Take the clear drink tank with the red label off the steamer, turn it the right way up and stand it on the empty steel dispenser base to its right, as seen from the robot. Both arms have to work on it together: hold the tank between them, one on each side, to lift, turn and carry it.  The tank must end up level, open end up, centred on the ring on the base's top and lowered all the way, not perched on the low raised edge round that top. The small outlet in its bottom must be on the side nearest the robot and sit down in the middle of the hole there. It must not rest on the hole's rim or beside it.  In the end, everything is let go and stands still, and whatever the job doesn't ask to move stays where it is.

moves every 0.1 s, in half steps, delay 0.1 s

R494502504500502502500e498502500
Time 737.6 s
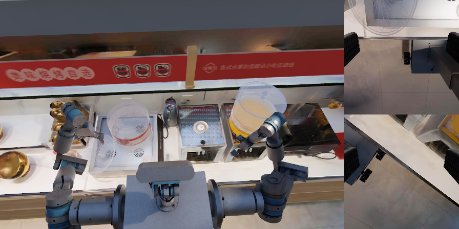C555 R593777384492598521576492564092e636753347 L390773390501600502600499507093e365743349

R471504516502504508500e488508501 L496502498
R444512529503508514500e476518501 L494502498
R419518539503514522500e466528498 L496502498
R399522550502518528500e454534497
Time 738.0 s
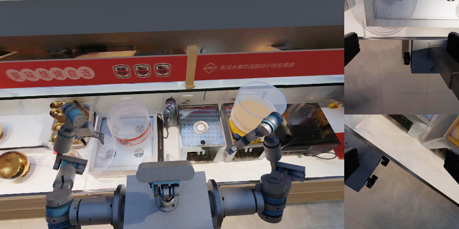C555 R585779388486597522580498560092e633755346 L390773390501600502600499507093e365743349

R380526557500524532500e444540495
R364530560500528536500e434544490
R354530563500530538500e427548482
R350532561496532540500e421548477
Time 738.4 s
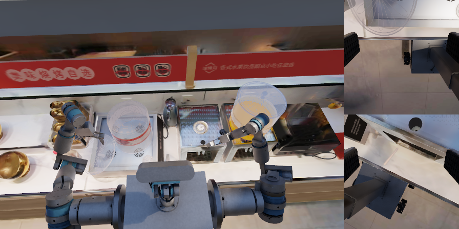C555 R558786401467591527588520542092e621764344 L390773390501600502600499507093e365743349

R344534559494534540500e414546469
R342534555494536540500e408544462
R345532549492538540500e407540452
R347530541492538540500e405534448
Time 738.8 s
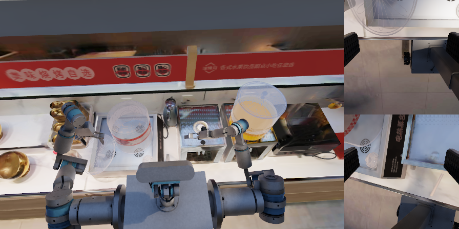C555 R525794414450580534586548515092e603774336 L390773390501600502600499507093e365743349

R352526531492536538500e405528442
R358522521490534535500e405520440
R363514514492530534500e409512440
R373506506494528532500e416506439
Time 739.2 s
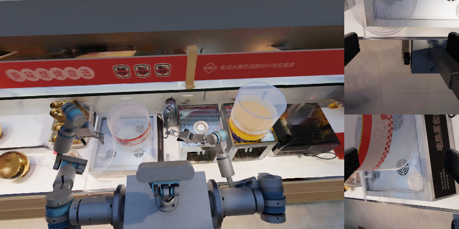C555 R494800420440567544570570488092e583780324 L390773390501600502600499507093e365743349

R384500497494526530500e421500441
R394492494494522526500e429494446
R406486492495520524500e437490454
R422482491497516522500e448490459
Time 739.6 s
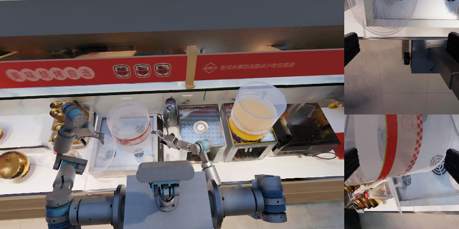C555 R471801419437557552550582472092e567780312 L390773390501600502600499507093e365743349

R438482490499512516500e460490466
R454482493499508512500e471492476
R474486496502504508500e483494487
R492492502e494498496
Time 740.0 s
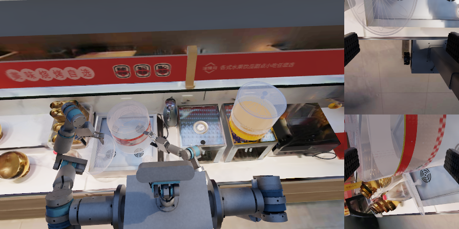C555 R459799417435551557539586467092e559778305 L390773390501600502600499507093e365743349

R498494502
R500492504
R500494504
R500494504
R500494504
R500494502
R500494502
R498494504
R500494504
R500492504
R500494504
R500494502
R498494502
R500494504
R500494504
R500494504
R500492504
R500494502
R500494502
R500492504
R500494504
R500494504
R500494504
R498494504
R498494504
R500494504 L504502506500500496500e500500500
R500492502 L517508521501496488500e500504498
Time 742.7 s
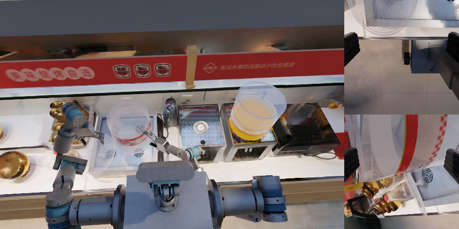C555 R458799417435551557538586467092e559778304 L390773390501600502600498507093e365743349

R500494502 L533514544501492476500e502508494
R500496502 L544518567504488464500e502512492
R500496502 L547518589509482456500e503514488
R500496502 L541516609513478453500e505516486
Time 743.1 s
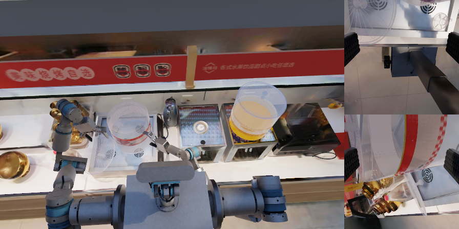C555 R458799417435551557538586466092e559778304 L397775402522597506596477514093e365745348

R500496502 L529512624515474449500e507518486
R500496502 L508510635519468447500e507520486
L484512639521464451500e509520485
L460520636521460455500e509518487
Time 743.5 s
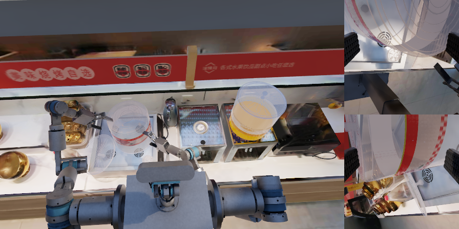C555 R458799417435550557538586467092e559778304 L401778430554580526576441526093e366749345

L438526626520458461500e509518485
L425532608518458467500e509516487
L421536585514462473500e509514489
L426538562511468479500e506510492
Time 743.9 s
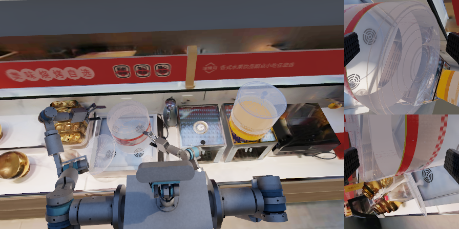C555 R458799417435550557538586467092e559778304 L387784456561558554547419535093e368753342

L443532543507474484500e506510492
L466520524502484492500e504506496
L490508507e502502498
hold
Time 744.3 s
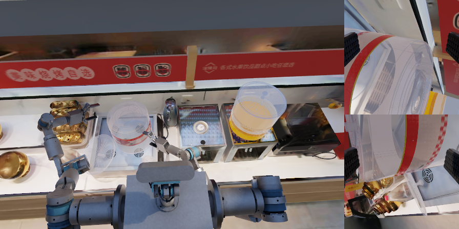C555 R458799417435550557538586467092e559778304 L376789464556550566533413537093e369754341

hold
hold
hold
R502502506498500500460 L506506508500500500460
R503504512500500500460 L511510519500500500460
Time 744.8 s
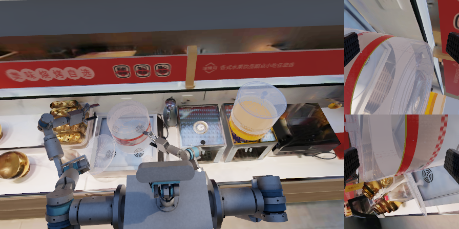C555 R458799417435550557538586467087e559778305 L376790464556550566533413537087e369754341

R503502514500500500460e528508534 L515512521500502500460
R503504514500500500460e536510542 L515510521500502500460
R505502512502500498460 L511506515500500500460
R501502512500500498470 L513506513500500500470
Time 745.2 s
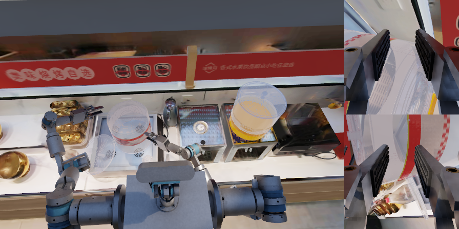C555 R459799420435550558537586467021e563779310 L379792468557550566533413537021e370752343

R499504514500500500489e518502531 L517510515500500500490
R499502516e524502536 L519510515
R501504518 L521512515
R499502514 L517510513
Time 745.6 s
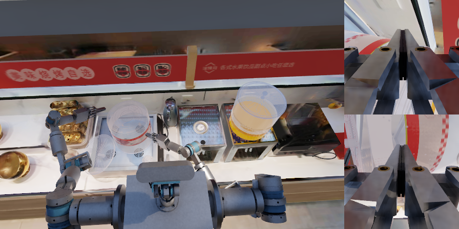C555 R459800423436551558538586466000e566779315 L383795471557550566533413537000e372752345

R497502512 L517508511
R495504514e514498531 L519508509
R495504516e518498533 L519510509500502500500
R499502516 L517510509
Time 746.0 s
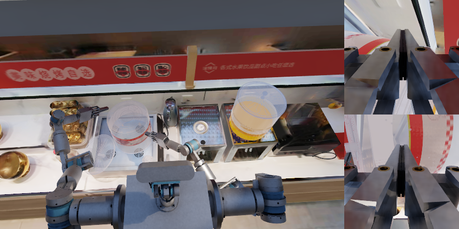C555 R458801426435550557537586466000e567779319 L387797473557550566533413537000e374752346

R497502512 L516506507
R497502510 L514506505
R497500510e511496523 L514506505
R495502510e513496525 L514506503
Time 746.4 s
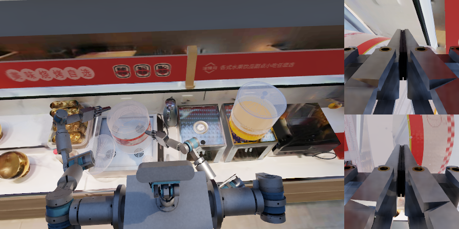C555 R458801428436551557537586466000e568778323 L390798475557549566533413537000e375751347

R495502510 L512504501
R496500508 L510504501
R498500504 L506502500
R496500504 L504500498
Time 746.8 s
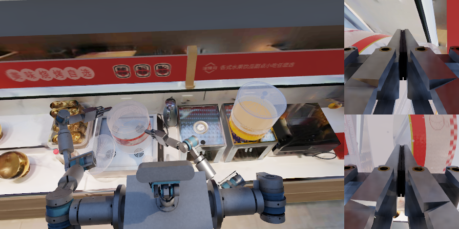C555 R457802430436551558538586466000e569777326 L393799475557550565533413537000e377752347

R494500506e507496518 L506500496
R494500504e509496521 L508502494
R494500504 L506502494
R496498504 L504500496
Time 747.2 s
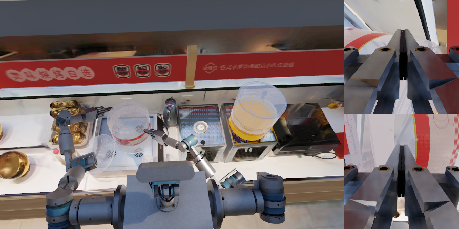C555 R456802431436551558538586466000e570777328 L394799475557550566533413537000e378754346

R498494502 L504500496
R498496502 L506500496
R498496502e509496517 L506500496
R498496500e511496517 L504500496
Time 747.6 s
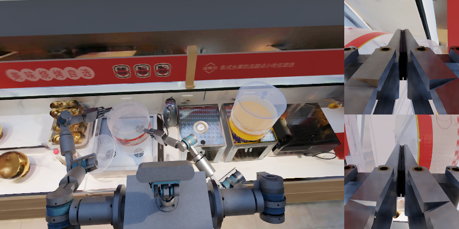C555 R455801431436551557538586466000e570776329 L394799474557550566533413537000e378755345

R498496502 L506500496
R498496502 L506500496
R500494502 L506500496
R498494502 L508500496
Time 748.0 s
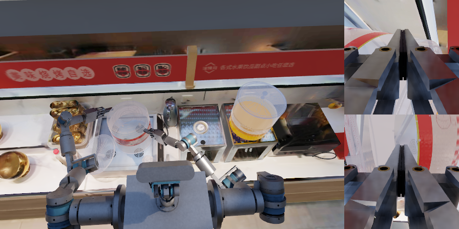C555 R455801431436551557538586466000e571776331 L394799474556550566533413537000e379756345

R498496502 L510498495
R498494502e509496515 L510498495
R498494502e509496517 L510500495
R498494502 L510500495
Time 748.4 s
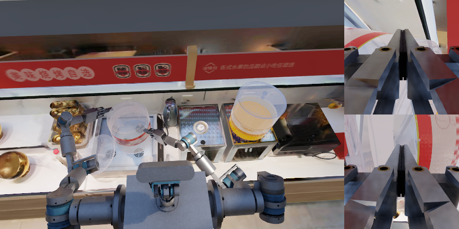C555 R455801432436552557539586465000e571775333 L394799474555550567533413537000e379757344

R496496502 L510500497
R498496502 L508500496
R498496502 L508498496
R498496502 L508500496
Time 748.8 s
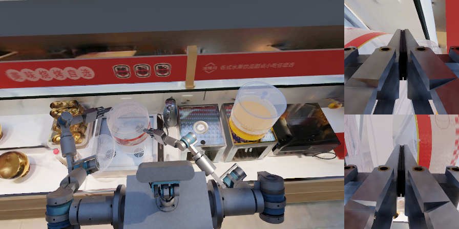C555 R455801432436552557539585466000e572775334 L394798474555550567533413537000e380757344

R500496502 L508500496
R498494500 L508500496
R498496500 L508500496
R498496502 L508500496
R498496502 L508500496
R498496502 L508500496
R498496502 L508500496
R500494508 L506502506
R501492514 L505506514
R507492518 L500504498
R513494523 L495498480
R515496525 L494500472
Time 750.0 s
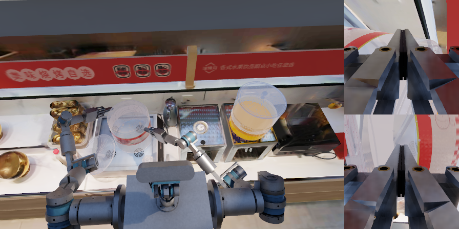C555 R456801434436552557539585466000e572774335 L393799474555550567533413537000e379756345

R513494525 L494500472
R513494523500502500500 L494502472500500500500
R511496525 L498500472
R507494524502502502500 L500500470
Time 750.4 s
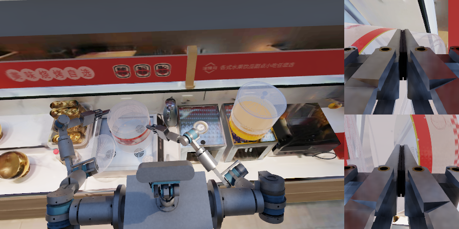C555 R459801439437552557539585465000e574773338 L390799469555550567533413537000e379760340

R507496524 L500502470500500498500
R507496524500502500500e509490523 L502500470
R507494524e509488525 L504500470498500498500
R501494514 L505500482
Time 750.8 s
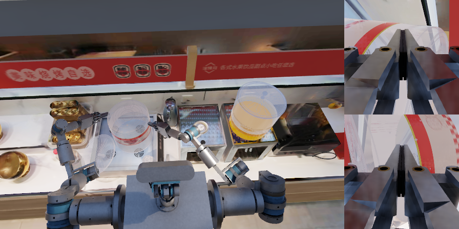C555 R462801445438552559538585464000e575772342 L388799463554550568533413538000e380764336

R499496516 L507500482
R499496522500502502500 L508500474500500500500
R501496524 L508500470
R499494524 L508500468
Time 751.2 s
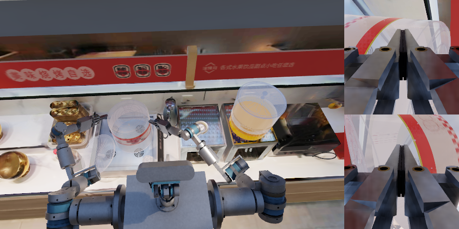C555 R463801450439552560538585464000e575770344 L388799458553550568533414538000e381767332

R499496524502502502500 L510498469500500498500
R496496526 L512498471
R492496526 L512500471
R492498526500502500500 L514500471500500498500
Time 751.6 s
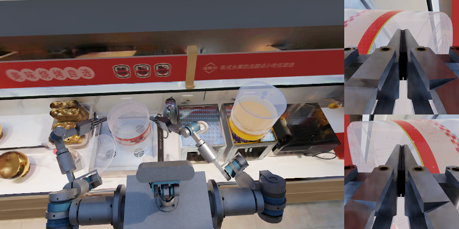C555 R463800456439551561537586464000e574768347 L388799452552550569532414539000e383770327

R492496526 L514498471
R493496522e495482522 L514498473
R491498521 L516500475500500498500
R487498523 L518498475
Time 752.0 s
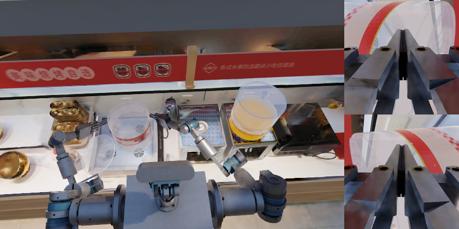C555 R463800462440551562537586464000e572764351 L389800446552550569532414539000e385773322

R487496523500502502500 L520498473500500500500
R485494523 L518498473
R485498521 L518500475500500498500
R485498519 L521498477
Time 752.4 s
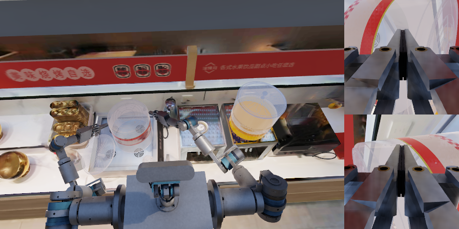C555 R461800468441551562536586464000e569760355 L391800440551550570532414539000e389776317

R483496519500502500500 L521498479498500498500
R483496517 L519498481
R483496513 L519498483500500498500
R483498511 L519498485
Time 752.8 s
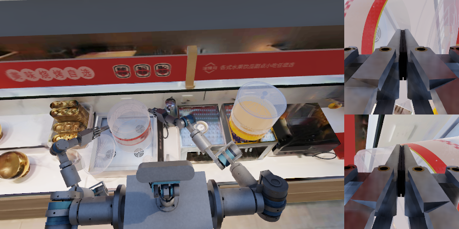C555 R459800473442551563536586463000e565756358 L394800436550551570531414540000e392778314

R485496511 L517498487
R487496509 L515498489
R494500506 L508500494
R500502502 L504500498
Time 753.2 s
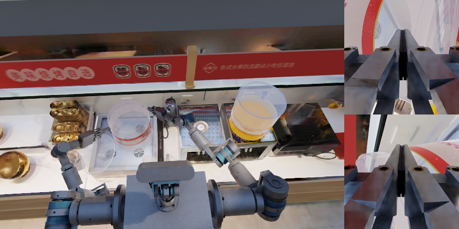C555 R458800476442551563535586463000e562753359 L396800433550551570531414540000e394779311

R502504500 L502498498
R502504502 L500498498
R502502502 L500500500
R504504502 L500500500e510500501
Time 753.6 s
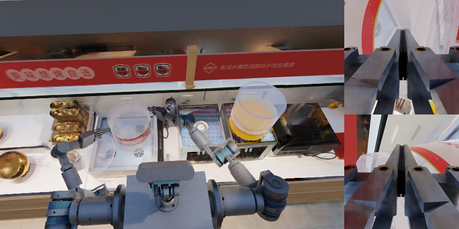C555 R457800476441550563535586464000e562752360 L396800433551550570530413540000e394779311

R504504502 L500500500e510500501
R504504502 L498500500
R504504502
R504504502e492504494 L498500500
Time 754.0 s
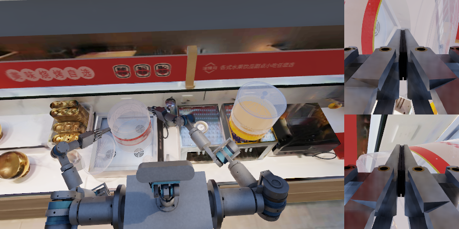C555 R457801476440550563535587464000e562752360 L396800433552550570530413540000e395779312

R504502502e492504494
L498500498
R504502502 L496500498
R504502502 L496500498
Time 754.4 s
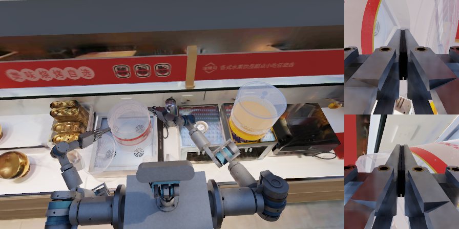C555 R458801476440550563535587464000e561753359 L396799433552549570530413539000e394779312

R504500502 L496500498
R504500502 L496500498
R504500502 L496500498
R504500502 L496500496e508502498
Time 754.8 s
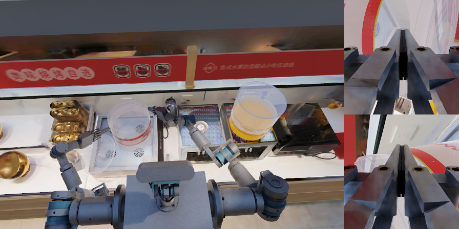C555 R458801477440550563535586464000e561753359 L395799433552549570530413539000e394779312

R504500502 L496500496e510500501
R504500502 L498500498
hold
hold
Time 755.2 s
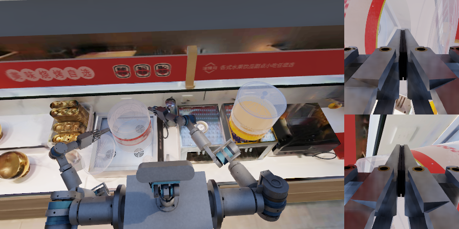C555 R459801477440550562535586464000e562753359 L395799432552549570530413539000e394779312

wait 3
R506506494496504504540 L492504506
R513510487494506508540 L481510513
R515514483493506510540 L479510515500498502500
R517514483493506510540 L479510515
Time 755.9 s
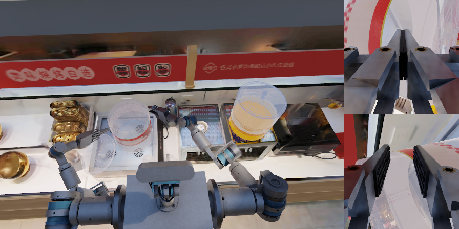C555 R461802475440550563530587460035e564755357 L393801433552550569530413540000e393778313

R515516483492504507540 L479512517
R509510491496502506539 L487506511
R507508488496504506523 L491506511
R507510482494506508510 L489510519
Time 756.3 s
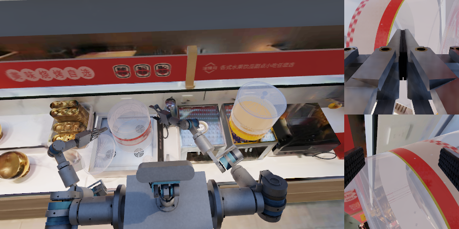C555 R463805472439549562524586455087e567760354 L389803436551550570531414540000e390777315

R507514480493506510500 L489510521500502502500
R505514478491506509500 L489510521
R505514478491504509500 L487510523
R505510486496502506500 L491506513
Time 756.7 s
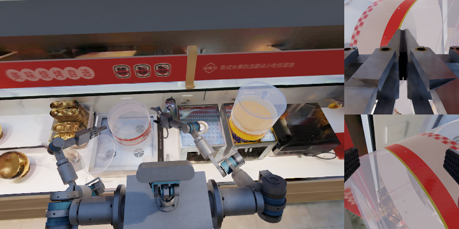C555 R464807468438549562516585449092e568764350 L386806440551551569532414540000e387775318

R503508486496504506500 L495506514
R501510482494506508500 L493510522
R501514478494506508500 L492510526
R503514478493504510500 L492510526
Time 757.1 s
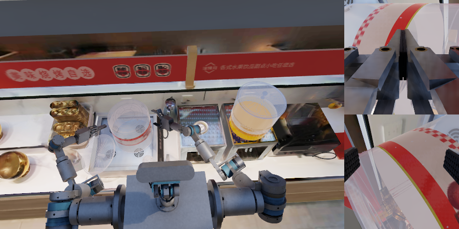C555 R465809464438548562510583445092e569767346 L385808444551551569532414540000e386774321

R501514478493504510500e515514485 L493510524500500502500
R501508488496504506500 L495504514
R501506488496504504500 L497506516
R499510482494506508500 L497510524
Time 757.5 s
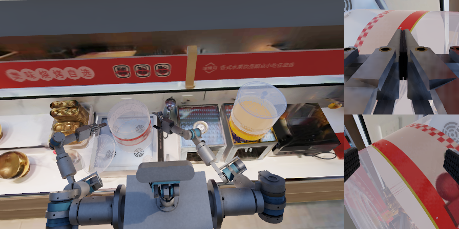C555 R466812461437547562503581442092e571770343 L384810449551551569532414540000e384772324

R497514478493504510500 L498510526
R497514478491504509500 L499510524
R497512478491506509500 L496510526500500502500
R499508486496504506500 L497506516
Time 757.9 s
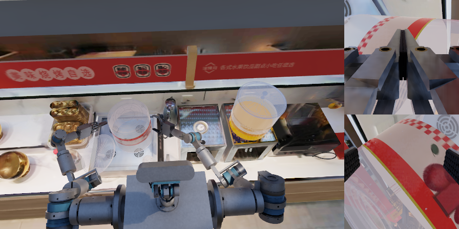C555 R465814456437546562495578437092e571772338 L384812454551551569533414540000e382770328

R497508486496504506500 L501504516
R493510484494504508500 L503510520
R493512482494504508500e507506490 L501510522
R495510484496506508500e507508490 L501508520
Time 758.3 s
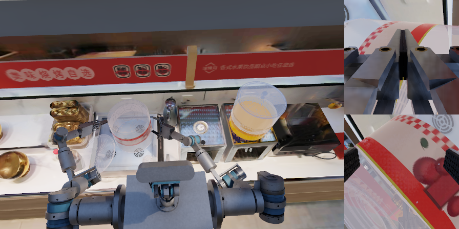C555 R464816453436546562489575434092e570774335 L384814458551552569533414540000e381767331

R495508486496504506500 L501506518500502502500
R495508488496502506500 L501506516
R497506490496502506500 L501504514
R496506492496502504500 L503504510
